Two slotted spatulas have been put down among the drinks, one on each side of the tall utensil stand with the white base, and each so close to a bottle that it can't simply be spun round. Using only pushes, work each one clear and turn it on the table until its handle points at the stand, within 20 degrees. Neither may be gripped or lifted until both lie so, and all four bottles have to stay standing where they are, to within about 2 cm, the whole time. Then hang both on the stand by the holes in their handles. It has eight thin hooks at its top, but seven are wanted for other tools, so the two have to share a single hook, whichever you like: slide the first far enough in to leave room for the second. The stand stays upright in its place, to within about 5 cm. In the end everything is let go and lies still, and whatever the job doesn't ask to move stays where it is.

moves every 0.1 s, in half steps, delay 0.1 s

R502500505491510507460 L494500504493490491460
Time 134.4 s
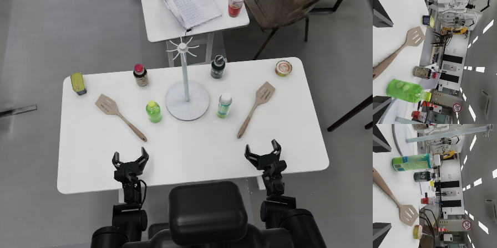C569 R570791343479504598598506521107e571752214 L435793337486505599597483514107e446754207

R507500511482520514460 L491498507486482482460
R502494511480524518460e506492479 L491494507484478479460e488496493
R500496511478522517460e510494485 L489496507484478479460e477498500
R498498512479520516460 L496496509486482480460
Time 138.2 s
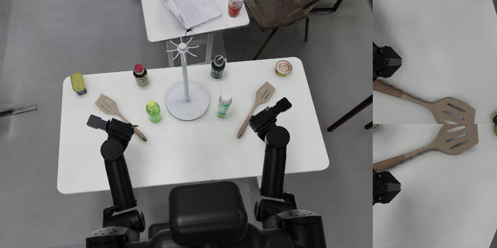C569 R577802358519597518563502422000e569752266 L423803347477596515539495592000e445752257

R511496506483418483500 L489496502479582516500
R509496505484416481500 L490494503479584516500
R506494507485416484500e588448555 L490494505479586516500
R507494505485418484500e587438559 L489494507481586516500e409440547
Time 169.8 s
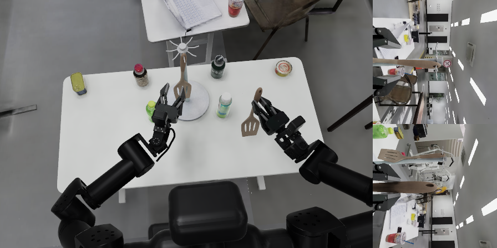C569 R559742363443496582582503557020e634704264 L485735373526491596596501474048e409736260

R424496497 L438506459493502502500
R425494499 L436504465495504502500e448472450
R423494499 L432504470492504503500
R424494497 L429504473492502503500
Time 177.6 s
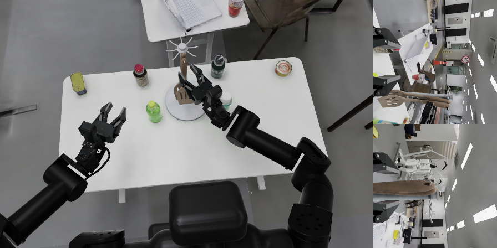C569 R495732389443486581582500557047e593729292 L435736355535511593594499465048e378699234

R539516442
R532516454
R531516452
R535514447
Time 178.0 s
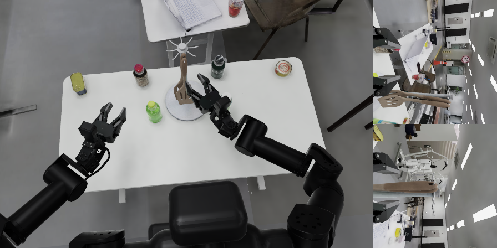C569 R501734380443486581582500557047e602729287 L435736355535511593594499465048e378699234

R537516448
R521514467
R516510474e517504477
R517508472
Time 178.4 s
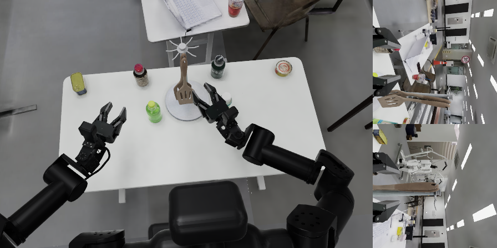C569 R507735372443486581582500557047e608728282 L435736355535511593594499465048e378699234

R521510474
R517508479
R513506483
R510506485
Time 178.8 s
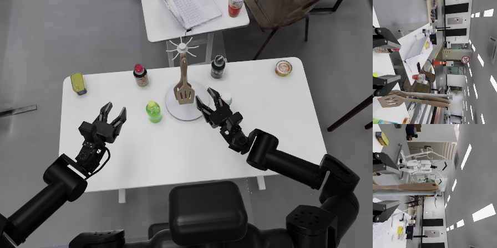C569 R510736368443486581582500557047e612728278 L435736355535511593594499465048e378699234

R509506486
R509508486
R510508485
R507506488
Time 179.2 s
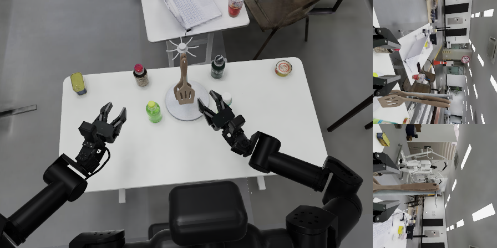C569 R512736365443486581582500557047e613727277 L435736355535511593594499465048e378699234

R503504493
R501504496
R501504498
R501504498
R501504498
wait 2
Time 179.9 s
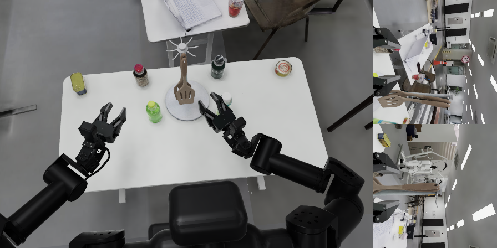C569 R513737364443487581582500557047e614727276 L435736355535511593594499465048e378699234

hold
hold
hold
hold
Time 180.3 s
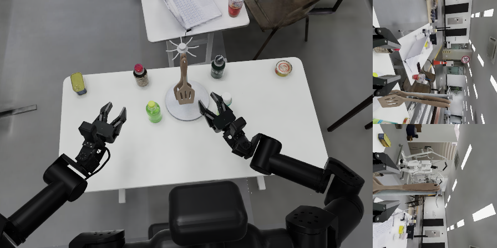C569 R513737364443487581582500557047e614727276 L435736355535511593594499465048e378699234

hold
hold
hold
hold
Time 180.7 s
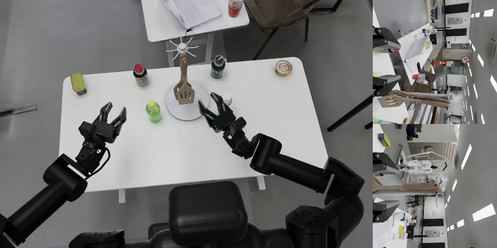C569 R513737364443487581582500557047e614727276 L435736355535511593594499465048e378699234

hold
hold
hold
hold
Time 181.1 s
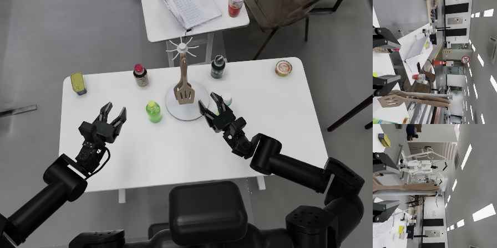C569 R513737364443487581582500557047e614727276 L435736355535511593594499465048e378699234

done
